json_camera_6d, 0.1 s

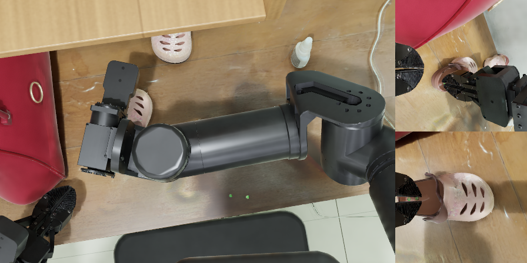R -140 40 1034, -1 12 99, 98 20 -1, 6. L -225 111 976, 39 -58 72, 87 49 -8, 0. Camera 1069, 0 -16 -99
{"right": {"position": [-0.140, 0.040, 1.034], "rotation": [0.196, -0.974, 0.117, 0.980, 0.196, -0.009], "gripper": 0.006}, "left": {"position": [-0.225, 0.111, 0.976], "rotation": [0.306, -0.655, -0.691, 0.869, 0.488, -0.077], "gripper": 0.000}}

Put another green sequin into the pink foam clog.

{"right": {"position": [-0.139, 0.040, 1.036], "rotation": [0.200, -0.973, 0.119, 0.980, 0.200, -0.010], "gripper": 0.006}, "left": {"position": [-0.225, 0.111, 0.976], "rotation": [0.305, -0.655, -0.692, 0.869, 0.488, -0.079], "gripper": 0.000}}
